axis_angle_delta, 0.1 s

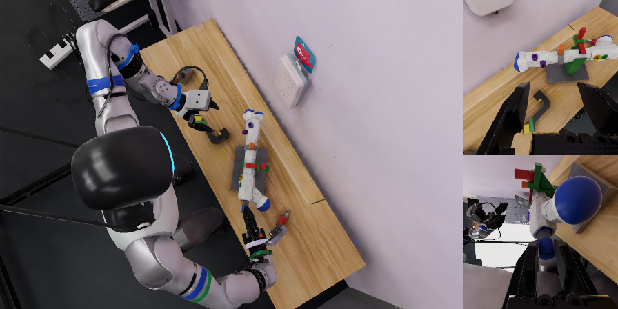R 222 -74 110, 6 99 -16, 12 -16 -98, 20. L 203 182 210, 68 -37 -63, -49 -87 -1, 60. Camera 148 -161 1067, 8 26 -96, 95 -30 0

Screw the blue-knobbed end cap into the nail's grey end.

right position: 0.4 -0.1 0.4; rotation: 0.65 -0.66 -0.38 1.2; gripper: 0.0
left position: 0.0 0.0 0.0; gripper: 6.0
